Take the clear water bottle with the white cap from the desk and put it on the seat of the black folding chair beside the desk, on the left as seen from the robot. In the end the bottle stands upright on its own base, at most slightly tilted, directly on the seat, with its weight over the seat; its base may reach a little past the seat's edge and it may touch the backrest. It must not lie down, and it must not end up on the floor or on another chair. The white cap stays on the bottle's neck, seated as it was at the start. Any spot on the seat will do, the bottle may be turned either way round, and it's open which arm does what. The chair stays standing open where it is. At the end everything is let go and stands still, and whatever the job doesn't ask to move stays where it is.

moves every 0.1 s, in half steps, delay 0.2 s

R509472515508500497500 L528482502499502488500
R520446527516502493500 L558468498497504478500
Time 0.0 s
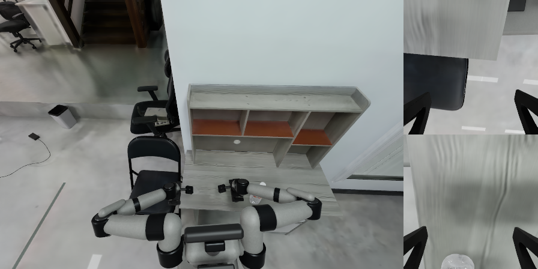C549 R550770360502600500495501600089e607680310 L459766354500600501507501400089e407680297

R531416544525502490500 L586450500500508468500
R537404551529504488500 L603446493497510462500e506480506
R540396555531504488500e491428461 L603444495497510460500e509476511
R539398551531502488500e489430459 L598438504499508462500
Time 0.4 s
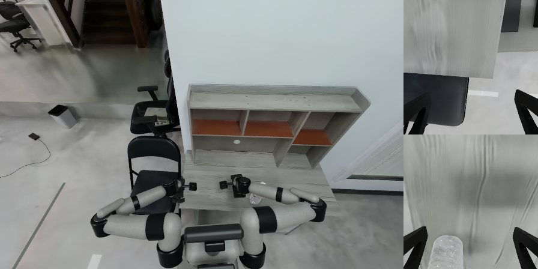C549 R554759365506599512496489599090e607675307 L471758355517599500505499400089e407679298

R538394557533502488500 L598436508501508462500
R536394557533502488500 L602440501499510460500
R535398552531502488500 L603442495499510460500e512496525
R535400550529502488500 L602442497497508460500e516494529
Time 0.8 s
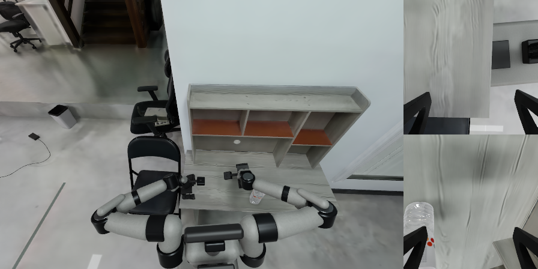C549 R562739376515594532496468595090e606663299 L491745356543590498500498400089e408677300

R535400548529502488500e486464467 L598436504499508462500
R535400548529502488500e484464469 L602434505501508462500
R533392552531502488500 L602436499499510460500
R523392554531498488500 L602440497497510460500e523524544
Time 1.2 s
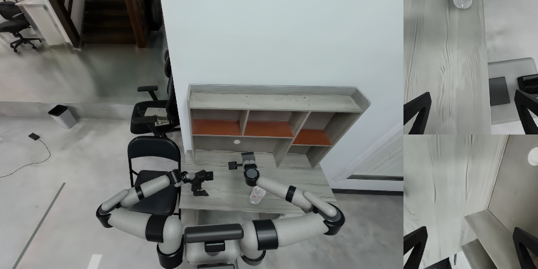C549 R568722384522585548494452588090e605658294 L508735356564577495495497400089e410677305

R529398552531500490500 L600440499499508460500e529524546
R533402550531500490500 L600436497499508460500
R518438529518500493500 L565460494498506476500
R507478509506500496500 L522490495499504492500
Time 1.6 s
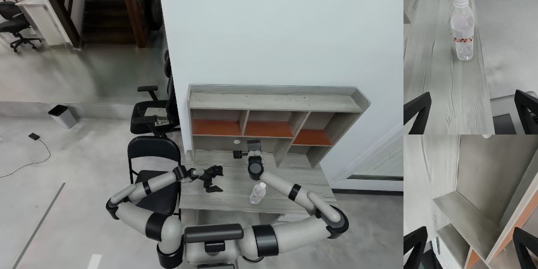C549 R575701394529571564491435576090e603654290 L528722357582557491490499401089e414683314

hold
hold
hold
hold
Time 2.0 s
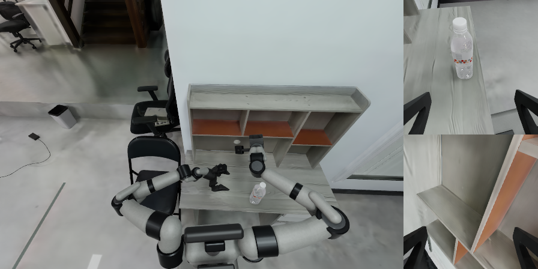C549 R577693399531564570489429570090e603653289 L536717356587548488487500401089e417686318

hold
hold
L508506503e506510506
L524526506e517534523
L550552507498502498500e535568540
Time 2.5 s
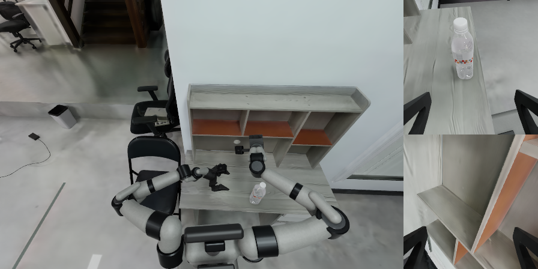C549 R577693398531564570489429570090e603653289 L536717356587548489487500401089e417686318

L574572507496504498500e557594550
L594580502494504498500e575610551
L609568493496502496500e589614542
L613552485498502494500e594608528
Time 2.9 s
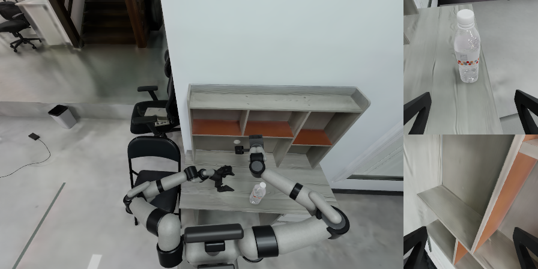C549 R577693398531564570488429570090e603653289 L544726359587547488486501401089e423698324

L605536483499502492500e591590516
L585522486498500494500e576566507
L555510490e550538503
L524500494e522516501
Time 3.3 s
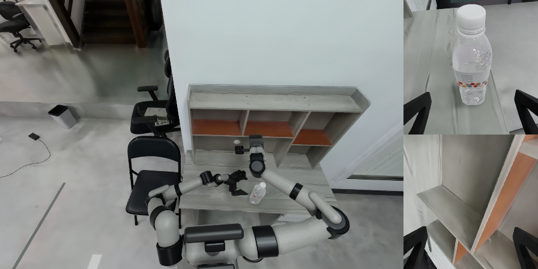C549 R577693398531564570488429570090e603653289 L567739359589543487485501401089e442719331

L504500498
hold
hold
hold
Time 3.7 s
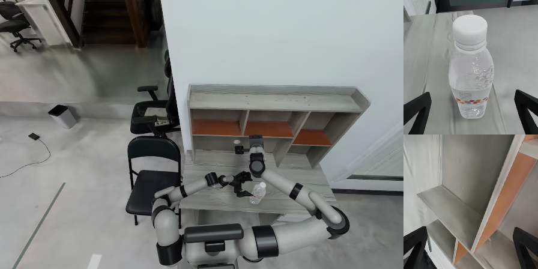C549 R577693398531564570488429570090e603653289 L572739358590542486485501401089e447724331

hold
hold
hold
hold
hold
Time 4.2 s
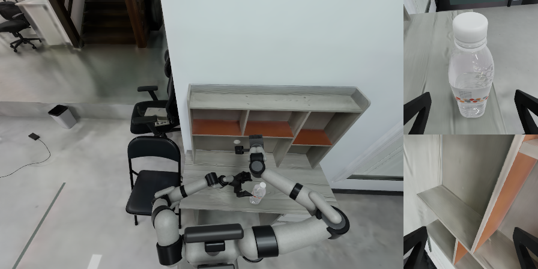C549 R577693398531564570488429570090e603653289 L572739358589543487485500401089e448724331

L524516498500498500500
L551530493
L565534484
L567526486
L551512493
L533504492
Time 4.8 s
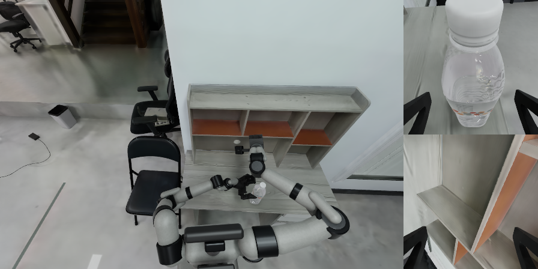C549 R577693398531564570488429570090e603653289 L580747357589545488487499401089e454727332

L516494497500500496495
L508496497500500498495
L504496496500500498490
L504496496500500498490
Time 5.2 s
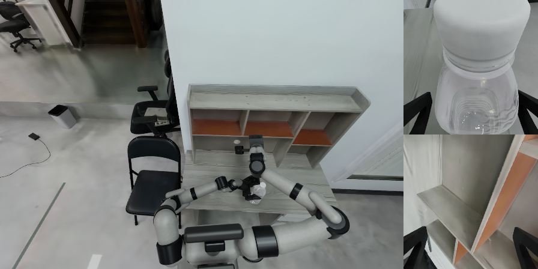C549 R577693398531564570488429570090e603653289 L585749356589544488487499401086e460728332

L504496496500502498490
L504496496500502498490
L504494496500502498490
L502496498500500498490
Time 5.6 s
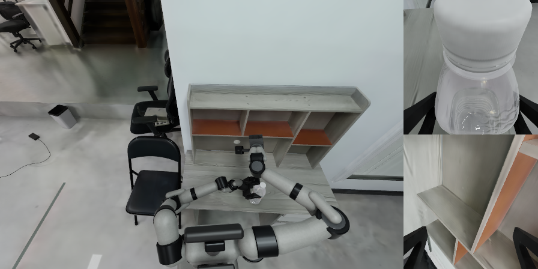C549 R577693398531564570488429570090e603653289 L585749356589544488487500401071e460728332

L502498498500500500490
L500498498500500500490
L500500500500500500490
L500500500500500500490
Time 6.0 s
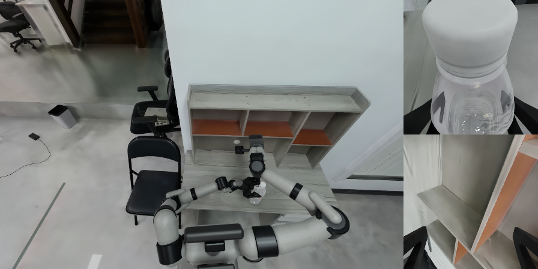C549 R577693398531564570488429570090e603653289 L585748356589543488487500401059e460728332

L500500500500500500495
L500500500500500500495
L492480501500500500495
L486462505500500500505
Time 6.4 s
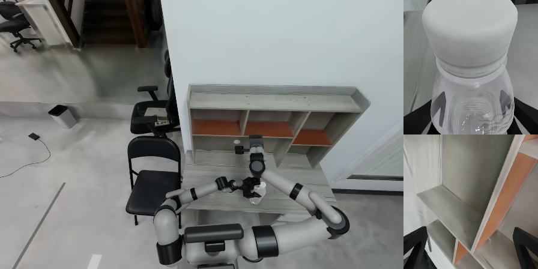C549 R577693398531564570488429570090e603653289 L585748356589543488487500401057e460728332

L461444513502488500500
L438440522502476500500
L416444523500468502500
L402448530498464502500
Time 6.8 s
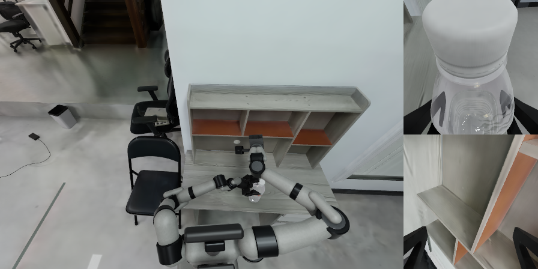C549 R577693398531564570488429570090e603653289 L583741357590542491490500401057e457727332

L412458524498470502500
L429470519498476502500
L461488509498486502500
L486498501
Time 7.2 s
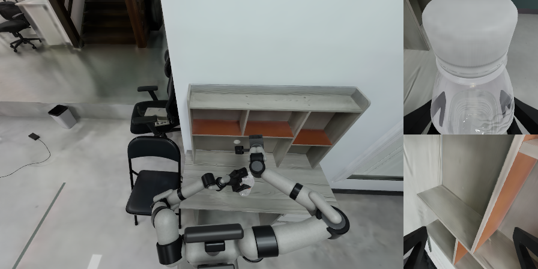C549 R577693398531564570488429570090e603653289 L564728362590542513514500401057e446728328

L498506498
L498506500
L498506500
L498504498
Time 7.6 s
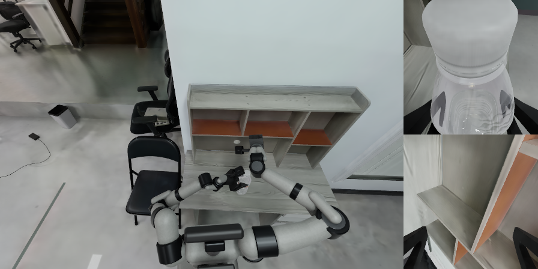C549 R577693398531564570488429570090e603653289 L561726363589542517518500402057e444729327

L498504500
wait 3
L493502508e494498498
L474508530494494498500e481502491
L442514562490484493500e461504477
L408524592487474489500e442506462
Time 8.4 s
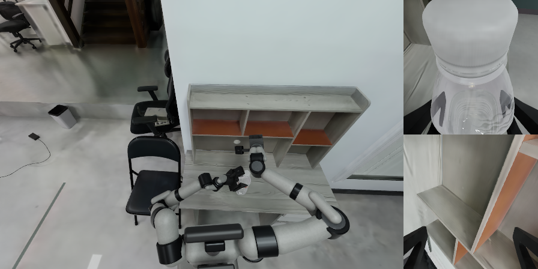C549 R577693398531564570488429570090e603653289 L560727364589543517519499402057e442729326

L377534604485470487500e427504451
L348540610487468487500e420498441
L323538607489466489500e416488432
L305532593493464491500e417478428
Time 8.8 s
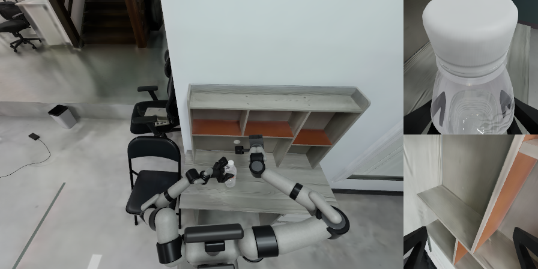C549 R577693398531564570488429570090e603653289 L539730382588537529535489407057e431730319

L300518577500466494500e419466426
L306506559506470498500e427458429
L319492542510476503500e436450436
L344476526512482505500e448446444
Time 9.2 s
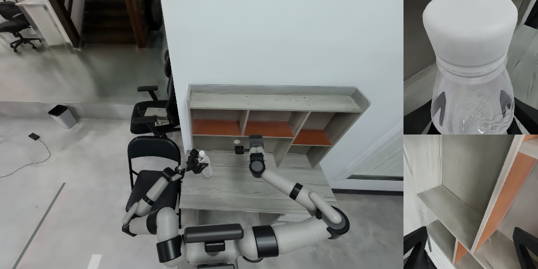C549 R577693398531564570488429570090e603653289 L500733401581532550556484419057e415725305

L373468514512488507500e459446455
L407468506512494507500e470452466
L436474504510496505500e479462477
L464484502506498502500e489476485
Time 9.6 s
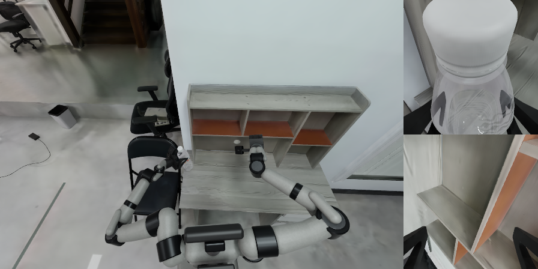C549 R577693398531564570488429570090e603653289 L470727407573530562566492425057e405715295

L486492499e494490494
L496496500
L500494500
L500492502
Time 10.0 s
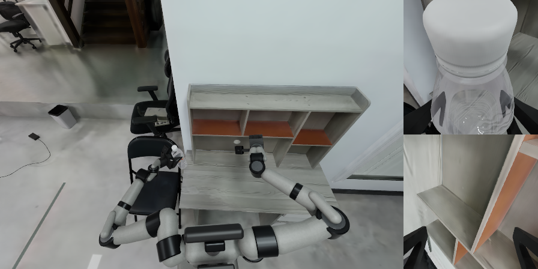C549 R577693398531564570488429570090e603653289 L464725407571529564568496426057e403711292

L500492502
L500492502
L500494502
L500496502
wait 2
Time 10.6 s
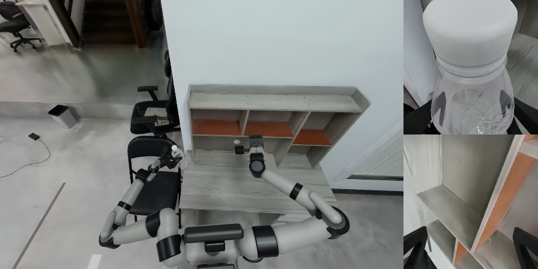C549 R577693398531564570488429570090e603653289 L464725407572529563567496426057e403711292

L489504507502496500500e500502500
L462518524502488498500e504514500
L425548543502474496500e510530499
L392584555501462492500e516548497
L372622550499456492500e522560495
L357654537496450496500e529568492
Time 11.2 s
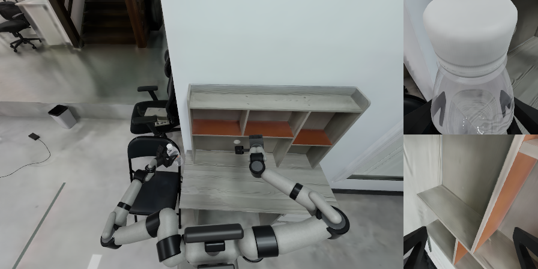C549 R577693398531564570488429570090e603653289 L453728413564525573576497435057e404715292

L355682514492448497500e533572490
L365706485488450499500e539572489
L383720454486452503500e541570485
L409720428484458505500e543566483
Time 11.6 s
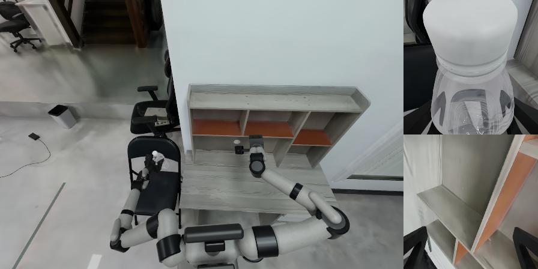C549 R577693398531564570488429570090e603653289 L422759420535525590594495465057e410727290

L438706412482466507500e545560483
L460682407482472507500e541552485
L482648413484480507500e537542488
L495608429488486505500e529530490
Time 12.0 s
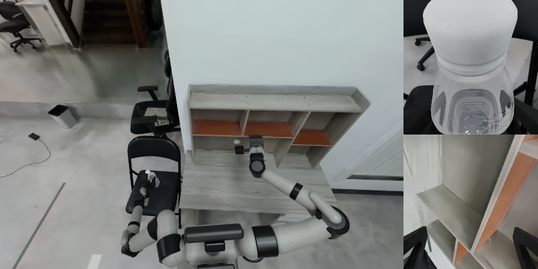C549 R577693398531564570488429570090e603653289 L402802405507537593600497493057e418739287

L499562458494492504500e516518495
L503522486e508506499
L504502500
hold
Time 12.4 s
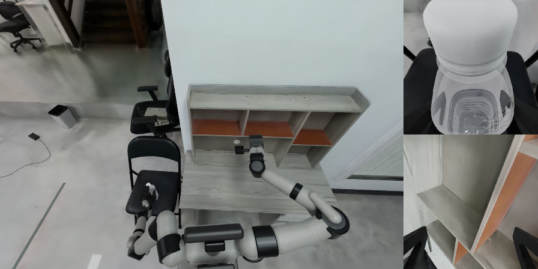C549 R577693398531564570488429570090e603653289 L400821393498544590600500502057e423745286

hold
hold
hold
hold
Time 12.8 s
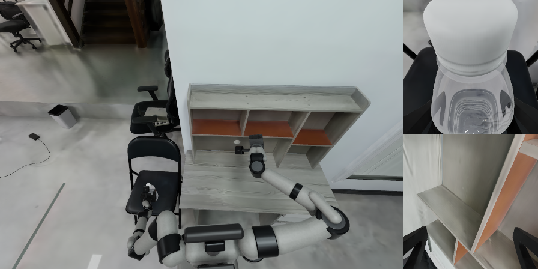C549 R577693398531564570488429570090e603653289 L400822392497544590600501503057e423745286

hold
L502504500
L502508500
L500510502
L496512498
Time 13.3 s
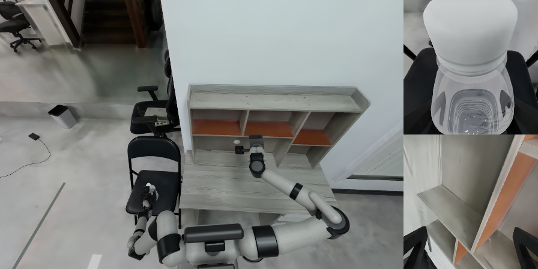C549 R577693398531564570488429570090e603653289 L400822392497544590600501502057e423745286

L500510500
L500508502
L500508502
L498508500
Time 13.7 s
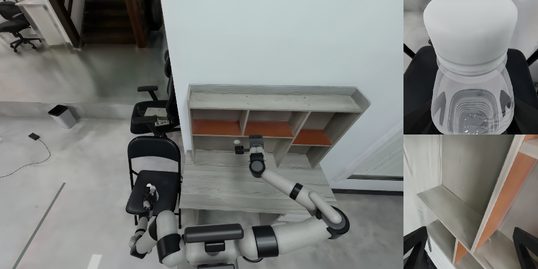C549 R577693398531564570488429570090e603653289 L401824392497544590600501503057e425746287

L498508500
L498510500
L496508502
L498512500
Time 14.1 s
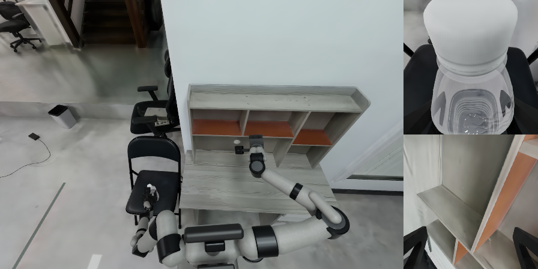C549 R577693398531564570488429570090e603653289 L401826392497544590600501503057e426747289

L500500500
L500500500500500500500
hold
L498506496
